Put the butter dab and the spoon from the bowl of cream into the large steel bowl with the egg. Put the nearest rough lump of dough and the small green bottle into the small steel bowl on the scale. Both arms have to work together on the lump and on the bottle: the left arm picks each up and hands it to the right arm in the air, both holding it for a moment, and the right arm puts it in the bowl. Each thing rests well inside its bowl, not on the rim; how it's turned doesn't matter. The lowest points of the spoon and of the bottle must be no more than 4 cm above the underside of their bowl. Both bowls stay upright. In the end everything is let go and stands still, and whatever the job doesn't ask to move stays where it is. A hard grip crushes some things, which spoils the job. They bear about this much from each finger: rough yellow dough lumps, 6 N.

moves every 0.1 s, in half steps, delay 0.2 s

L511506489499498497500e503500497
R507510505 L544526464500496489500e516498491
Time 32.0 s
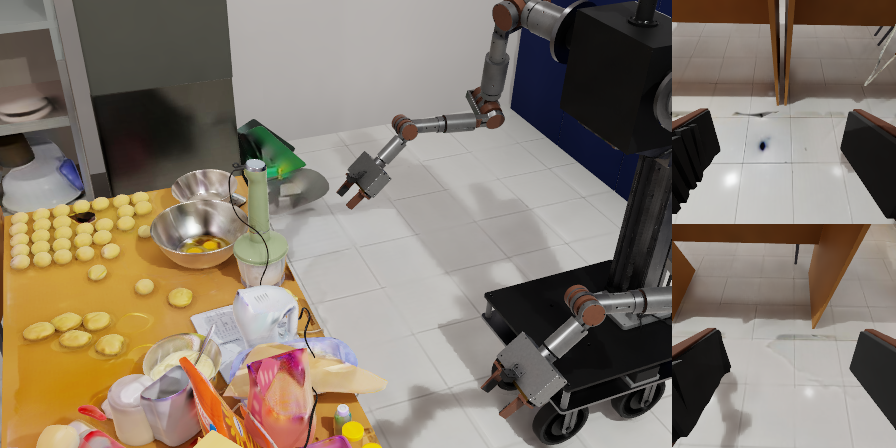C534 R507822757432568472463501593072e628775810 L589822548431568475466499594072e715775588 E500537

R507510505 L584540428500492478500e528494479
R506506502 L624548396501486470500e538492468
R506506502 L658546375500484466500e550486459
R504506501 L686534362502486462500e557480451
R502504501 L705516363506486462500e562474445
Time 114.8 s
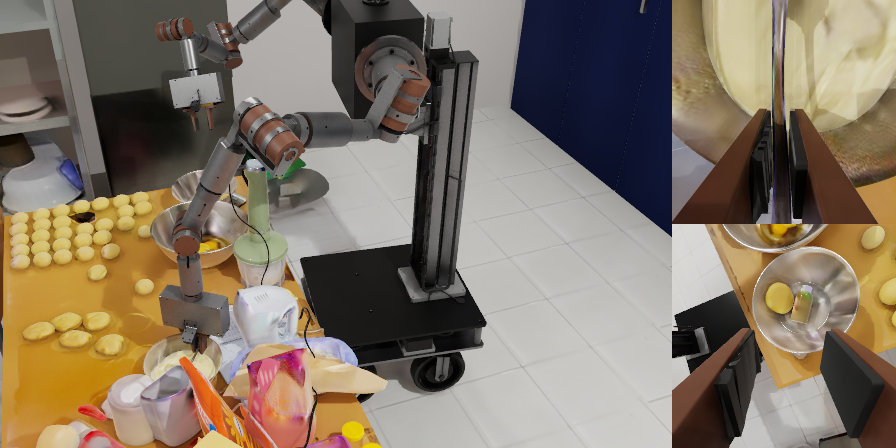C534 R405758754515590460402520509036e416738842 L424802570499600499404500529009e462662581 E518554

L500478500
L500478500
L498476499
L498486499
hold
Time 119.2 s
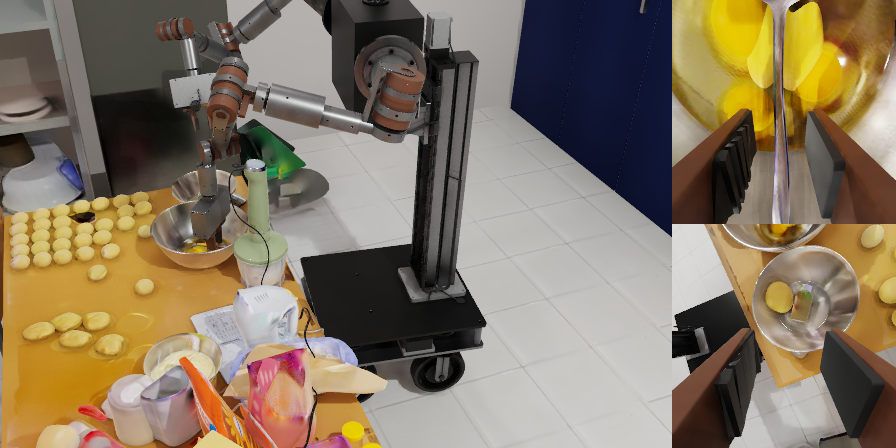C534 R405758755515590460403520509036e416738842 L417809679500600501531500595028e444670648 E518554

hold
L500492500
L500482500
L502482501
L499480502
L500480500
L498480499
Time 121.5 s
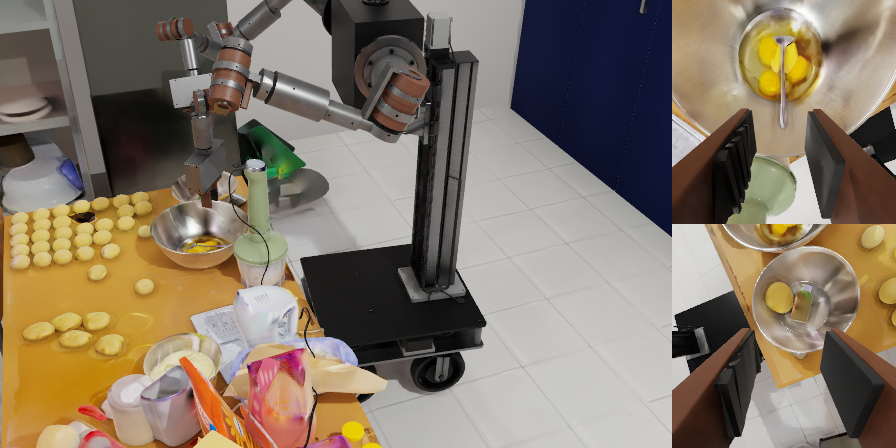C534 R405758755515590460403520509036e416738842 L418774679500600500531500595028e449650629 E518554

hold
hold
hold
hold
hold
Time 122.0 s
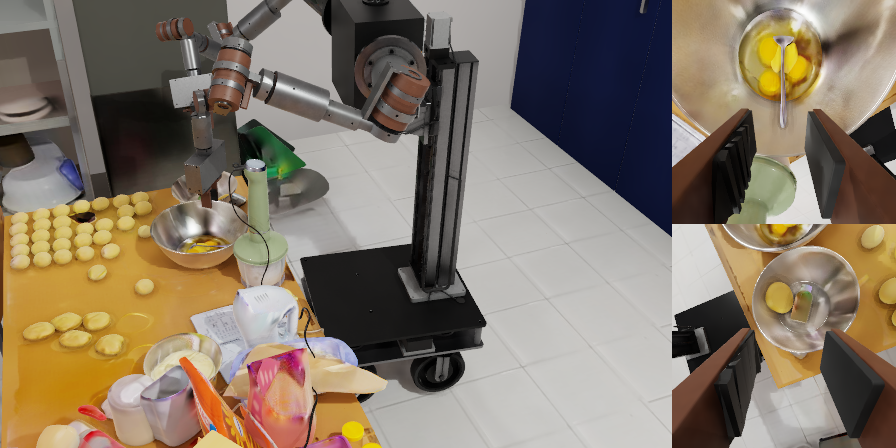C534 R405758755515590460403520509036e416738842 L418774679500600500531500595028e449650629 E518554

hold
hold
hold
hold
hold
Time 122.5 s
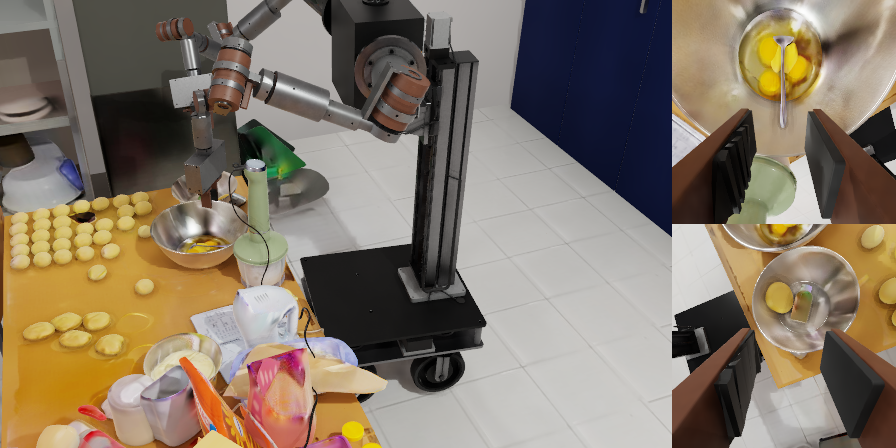C534 R405758755515590460403520509036e416738842 L418774679500600500531500595028e449650629 E518554

done
